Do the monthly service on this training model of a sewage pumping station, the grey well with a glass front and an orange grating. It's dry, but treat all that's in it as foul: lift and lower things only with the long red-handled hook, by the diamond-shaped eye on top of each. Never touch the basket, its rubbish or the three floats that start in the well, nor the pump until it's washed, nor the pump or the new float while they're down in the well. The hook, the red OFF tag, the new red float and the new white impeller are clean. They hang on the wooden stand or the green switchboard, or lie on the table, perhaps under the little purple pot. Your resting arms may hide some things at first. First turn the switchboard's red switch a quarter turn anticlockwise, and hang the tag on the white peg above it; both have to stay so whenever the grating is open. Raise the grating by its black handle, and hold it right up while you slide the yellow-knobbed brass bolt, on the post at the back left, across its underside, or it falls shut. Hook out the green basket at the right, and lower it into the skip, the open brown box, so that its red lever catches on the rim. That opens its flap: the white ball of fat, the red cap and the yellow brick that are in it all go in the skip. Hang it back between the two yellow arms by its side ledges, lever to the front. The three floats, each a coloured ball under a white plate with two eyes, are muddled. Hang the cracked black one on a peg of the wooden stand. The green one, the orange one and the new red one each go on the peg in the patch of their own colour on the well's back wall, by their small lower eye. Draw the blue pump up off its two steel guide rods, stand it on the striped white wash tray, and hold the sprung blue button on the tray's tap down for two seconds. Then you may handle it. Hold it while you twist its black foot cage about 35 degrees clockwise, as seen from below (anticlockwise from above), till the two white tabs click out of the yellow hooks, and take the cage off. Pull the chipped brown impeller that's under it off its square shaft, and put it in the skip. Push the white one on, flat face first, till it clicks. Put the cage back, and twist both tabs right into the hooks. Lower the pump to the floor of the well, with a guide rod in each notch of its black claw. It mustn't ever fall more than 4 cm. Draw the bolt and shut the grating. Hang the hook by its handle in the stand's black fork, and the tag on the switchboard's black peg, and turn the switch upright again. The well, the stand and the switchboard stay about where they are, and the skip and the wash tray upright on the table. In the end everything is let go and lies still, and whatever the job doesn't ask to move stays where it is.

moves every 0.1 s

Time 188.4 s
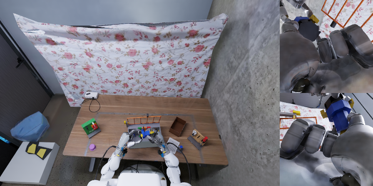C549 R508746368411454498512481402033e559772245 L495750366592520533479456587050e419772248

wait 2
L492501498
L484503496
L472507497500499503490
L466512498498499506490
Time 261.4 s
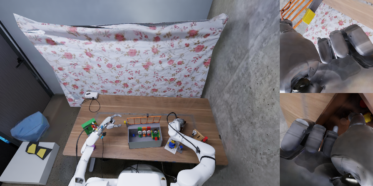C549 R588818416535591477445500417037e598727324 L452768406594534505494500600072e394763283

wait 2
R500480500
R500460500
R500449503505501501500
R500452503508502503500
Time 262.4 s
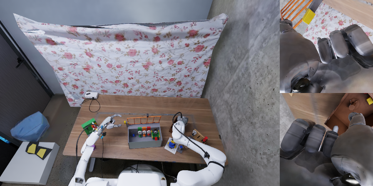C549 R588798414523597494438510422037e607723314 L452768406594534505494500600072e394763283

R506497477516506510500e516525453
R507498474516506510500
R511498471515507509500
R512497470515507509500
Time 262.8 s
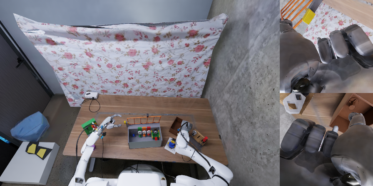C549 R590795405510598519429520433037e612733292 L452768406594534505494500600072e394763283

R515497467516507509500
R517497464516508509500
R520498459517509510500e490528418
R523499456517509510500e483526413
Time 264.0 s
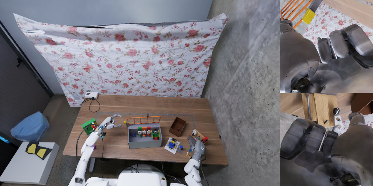C549 R606791373498575566409526467037e594747232 L452768406594534505494500600072e394763283

R521497474513507507500
R517502478508506505500
R519502479508507506500
R521496480513508508500
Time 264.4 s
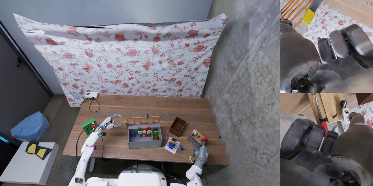C549 R613789365498563578405523480037e586748223 L452768406594534505494500600072e394763283

R528499479514510509500
R528500483513510509500
R525497493513510510500
R522495501512509509500e474522507
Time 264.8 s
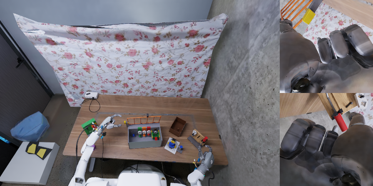C549 R623789359503548588401512496037e577751221 L452768406594534505494500600072e394763283

R514495504509506506500e478520508
R510496507507504505500
R507496510506503504500
R506496511505503504500
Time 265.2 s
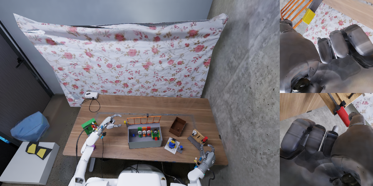C549 R627788361505540592400506503037e571757224 L452768406594534505494500600072e394763283

R504497510504503503500
R503498509503502503500e488512510
R503499508503502503500e486512510
R504497507504502503500
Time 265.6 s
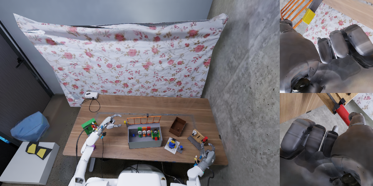C549 R629788364507536593400502507037e568761228 L452768406594534505494500600072e394763283

R504496507503502502500
R501498505
R500498503
hold
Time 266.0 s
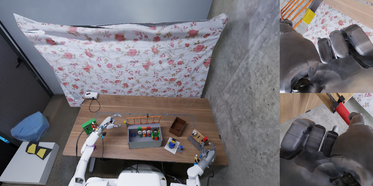C549 R630787365508534594400500508037e567762229 L452768406594534505494500600072e394763283

hold
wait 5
R500503508500500500521
R501506515500500500521
R501506517500499500511
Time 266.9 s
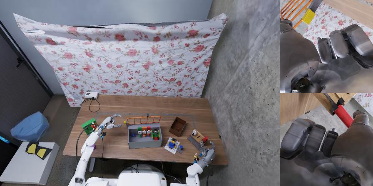C549 R630788368508534594400500509056e567764232 L452768406594534505494500600072e394763283

R501504514
R500503509
R499503507e495506508
R499502508e495506508
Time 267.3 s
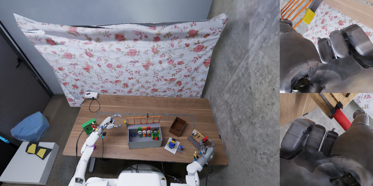C549 R630790372507534594400500508056e568766236 L452768406594534505494500600072e394763283

R501503507
R502502507
R501503508
R499502507
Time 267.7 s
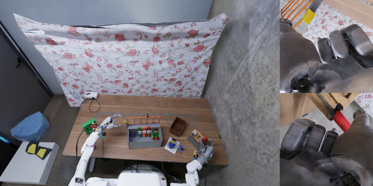C549 R631790374508534594400500508056e567767238 L452768406594534505494500600072e394763283

R499501504
hold
hold
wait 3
R500501500500500500460
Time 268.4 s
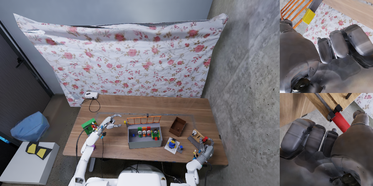C549 R631791375508534594400500508046e567768239 L452768406594534505494500600072e394763283

R500501500500500500460
R500500500500500500466
R500499500500500500484
R500499500501500500484
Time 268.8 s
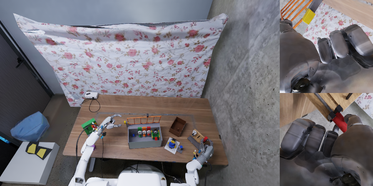C549 R631791375508534594400500508020e567768239 L452768406594534505494500600072e394763283

R500500500501500500484
R498493499
R497485497
R486485488
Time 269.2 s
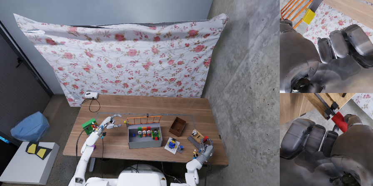C549 R629787374507534594400500508020e567767237 L452768406594534505494500600072e394763283

R477491479
R469497478497497498490
R465498482495494496490
R468497485495494496490e495487477
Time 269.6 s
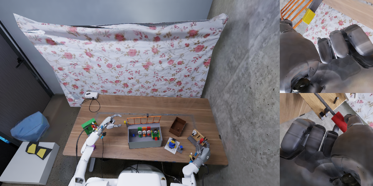C549 R618784368504537593400504503020e564763228 L452768406594534505494500600072e394763283

R468496487496494497490e494487479
R466494487496494498490
R464493487497493498490
R464492488498493499490
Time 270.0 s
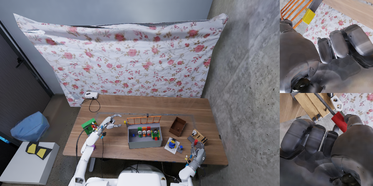C549 R605781364498541591400508494019e563758221 L452768406594534505494500600072e394763283

R464493488498494499490
R464492489498494499490
R463492490499494500490
R463491491500494501490
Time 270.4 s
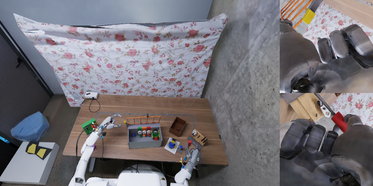C549 R591778361491543590401509486019e562752215 L452768406594534505494500600072e394763283

R463491491500494501490
R463492494501494502490e493491490
R463493496502494503490e492494492
R463493497502494503490
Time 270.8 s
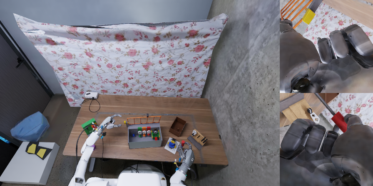C549 R576775360483541590403508478019e561750212 L452768406594534505494500600072e394763283

R464495501502494504490
R468496505502494505490
R473497507502495505490
R478496507503496504490
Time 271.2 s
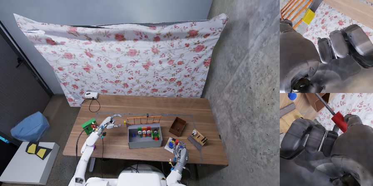C549 R565773362474537589404503471019e560750213 L452768406594534505494500600072e394763283

R484497505502497502490
R492499508501498501490
R497500510
R500500510501499501490
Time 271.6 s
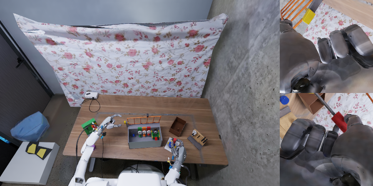C549 R562773365471535589405502469019e560753215 L452768406594534505494500600072e394763283

R500500508
R501500508501499501490
R501499508
R501499508
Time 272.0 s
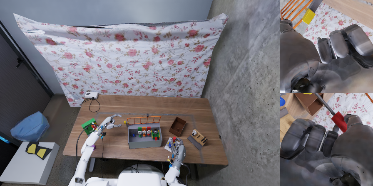C549 R562773368470535589405501468019e560755217 L452768406594534505494500600072e394763283

R501499506
R501500503
hold
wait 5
R503500506501499500490
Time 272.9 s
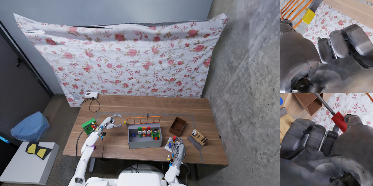C549 R562773369470534589405501467019e561756219 L452768406594534505494500600072e394763283

R505500512
R507499516
R507498516
R505494511
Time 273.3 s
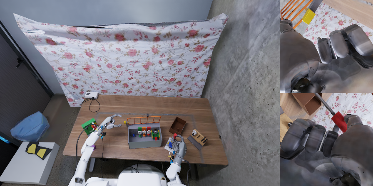C549 R564773374469534589406501467019e561759222 L452768406594534505494500600072e394763283

R503490505
R501485502
R500483501
R500475500
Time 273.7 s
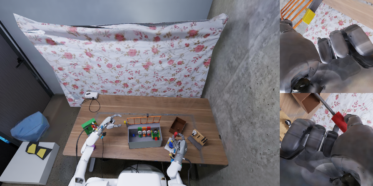C549 R565769376469534589406500467019e561760223 L452768406594534505494500600072e394763283

R500466500
R504457503502498498490
R507453507503497497490
R509449513506495495490
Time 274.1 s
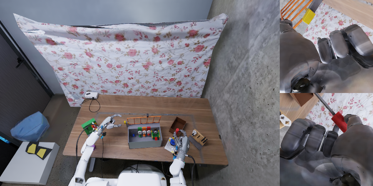C549 R566754378467534588407503463019e564760225 L452768406594534505494500600072e394763283

R508448517508493494490
R498451516508491494490
R488452513508490494490
R476462508507491496490
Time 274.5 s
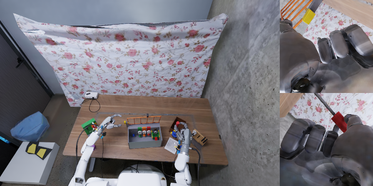C549 R565739383459530586412512454019e571762231 L452768406594534505494500600072e394763283

R470471504505492497490
R471481501503493498490
R469485499502494499490
R465488498502494499490
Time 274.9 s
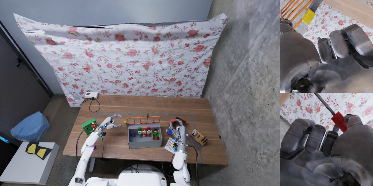C549 R555732384452528583417516447019e574764236 L452768406594534505494500600072e394763283

R466489498502495500490
R467491497501495500490
R463492497500495501490
R466493497501495501490
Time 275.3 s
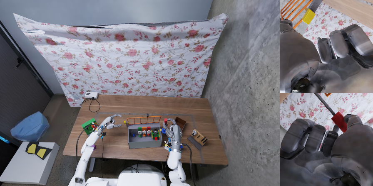C549 R540729384446528580421517441019e576766241 L452768406594534505494500600072e394763283

R465493496501495501490
R464495496500495500490
R466494496500495501490
R466494496500496501490e490509517
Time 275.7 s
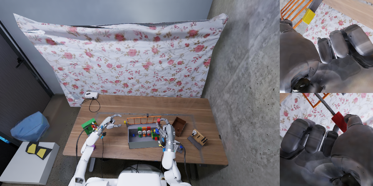C549 R528729384442529576424516436019e575768248 L452768406594534505494500600072e394763283

R463495495499496501490e487511519
R464496495499495502490
R464496496499495502490
R463497497498495502490
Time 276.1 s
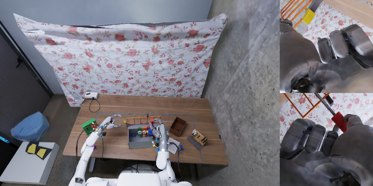C549 R515729383438530572428513432019e571772255 L452768406594534505494500600072e394763283

R465498497498495502490
R465497497498496502490
R463498497498496502490
R465497496498495502490e476507516
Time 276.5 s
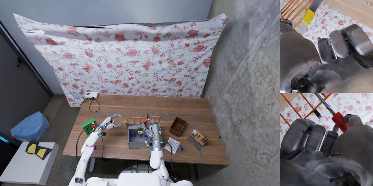C549 R502729382434531568431509428019e565775264 L452768406594534505494500600072e394763283

R465497497497495502490e472506516
R463498498496496502490
R466497498497496502490
R467503499497496502490
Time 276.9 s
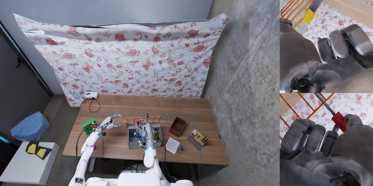C549 R491729382430533563434504425019e556777271 L452768406594534505494500600072e394763283

R468511501496496501490e473501497
R478523502498498501490e484500478
R489530502
R501528502
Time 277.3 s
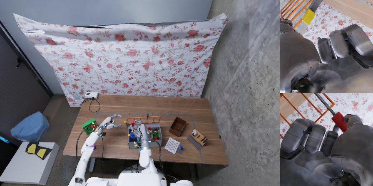C549 R481737384427533560437501422019e550777265 L452768406594534505494500600072e394763283

R502522502
R501517502
R499520501
R500516501
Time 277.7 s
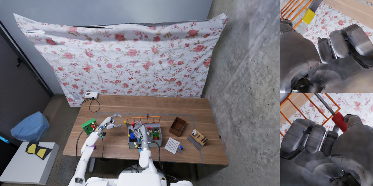C549 R482742385428532561436502423019e552777261 L452768406594534505494500600072e394763283

R497515500
R496515500
R495514500
R495514499
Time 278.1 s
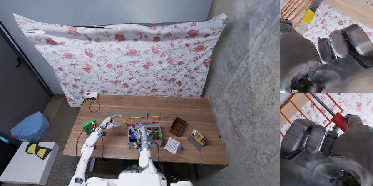C549 R482746386428532562436503424019e552776260 L452768406594534505494500600072e394763283

R495513499
R495514499
R495511498
R496507497
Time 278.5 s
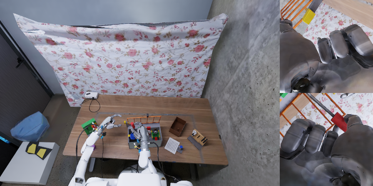C549 R481748386428533561436502424019e552776260 L452768406594534505494500600072e394763283

R497504497
R497504497
R497504497
R497504497
R497503498
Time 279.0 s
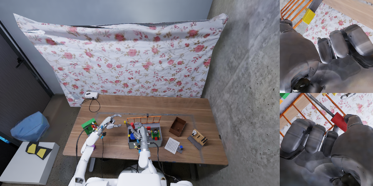C549 R481749386428533561436502423019e552776259 L452768406594534505494500600072e394763283

R497502498
R498501499
R498501499
hold
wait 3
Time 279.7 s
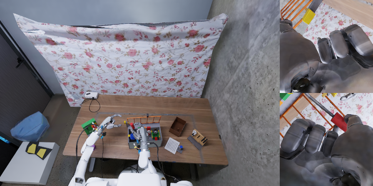C549 R480749386428533561436501423019e552776259 L452768406594534505494500600072e394763283

R501495499501500502490
R503490499502500503490
R505487498502500505490
R507486499503500505490
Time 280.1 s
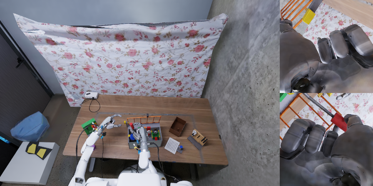C549 R479747384425529559438499422019e552776257 L452768406594534505494500600072e394763283

R507486499503500505490
R507486500504501505490
R506485500504501506490
R506486500503501506490
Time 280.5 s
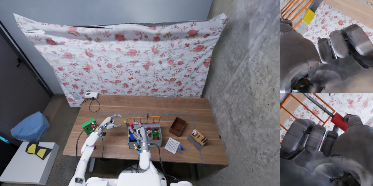C549 R479743383422521559439498421019e553775255 L452768406594534505494500600072e394763283

R507486501503501505490
R508484501504501505490
R510483502504502504490
R511483503503502503490
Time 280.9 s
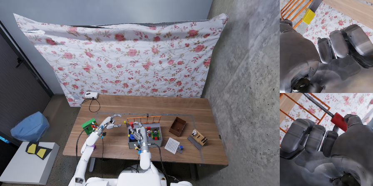C549 R480738382420514559440496420019e553775254 L452768406594534505494500600072e394763283

R512483503502502502490
R513482503502502502490
R510487503
R508492503
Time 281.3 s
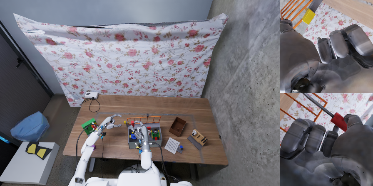C549 R481735382420511559440495420019e552775254 L452768406594534505494500600072e394763283

R507494503
R506494503
R506494503
R506494503
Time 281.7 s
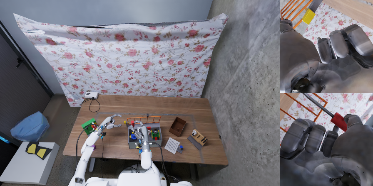C549 R482734382420511559440495420019e552775254 L452768406594534505494500600072e394763283

R506495503
R504497502
R502498501
hold
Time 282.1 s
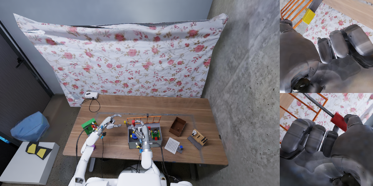C549 R483734383421511560439496421019e552775254 L452768406594534505494500600072e394763283

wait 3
R499509502
R498518504500501502490
R497527505
R496529504
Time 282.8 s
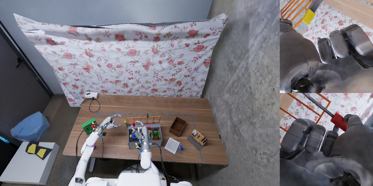C549 R482739384421508561439495421019e552775253 L452768406594534505494500600072e394763283

R497519502
R497516501
R497515501
R497516501
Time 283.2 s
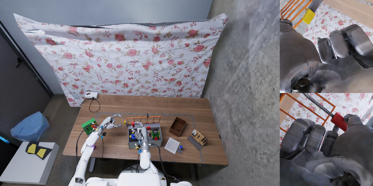C549 R481743385421509561438495421019e553775253 L452768406594534505494500600072e394763283

R497513501
R497511501
R497511501
R498510501
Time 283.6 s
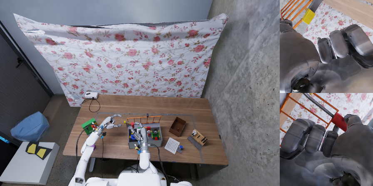C549 R480747385421509561439495421019e553775253 L452768406594534505494500600072e394763283

R498510502
R498508502
R498506501
R499502500
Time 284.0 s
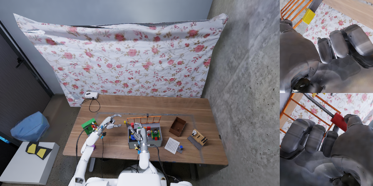C549 R480749386421509561439495421019e553775254 L452768406594534505494500600072e394763283

hold
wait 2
R499505501
R498508502
R498510503501500499490
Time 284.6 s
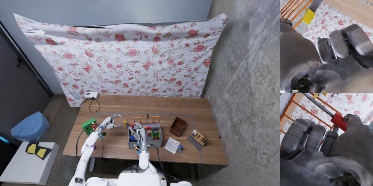C549 R479751386421509561439495421019e553775254 L452768406594534505494500600072e394763283

R499510502
R500511501
R500512500
R500513501
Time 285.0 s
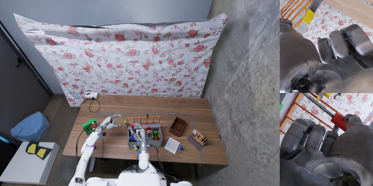C549 R479754387421509561439496421019e553775254 L452768406594534505494500600072e394763283

R500514501499500499490
R497520503497500496490
R494523505495500493490
R491524506495500493490
